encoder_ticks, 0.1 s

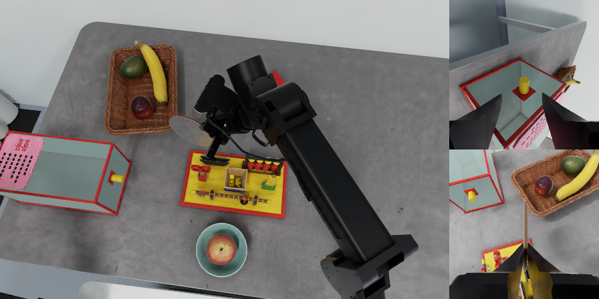R joints 35 134 140 -63 -26 -30, 422 77 206, 14 65 -75, 96 -28 -6, 4. L joints 64 117 92 -65 49 -17, 285 593 124, 67 -32 -68, 71 -1 70, 49. Camera 144 5 765, 38 4 -92, 11 -99 0
2446,3569,3643,1335,1750,1709,4,2774,3382,3100,1309,2604,1851,49

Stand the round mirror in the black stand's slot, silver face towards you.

2420,3542,3578,1332,1717,1596,0,2774,3382,3100,1309,2604,1851,50
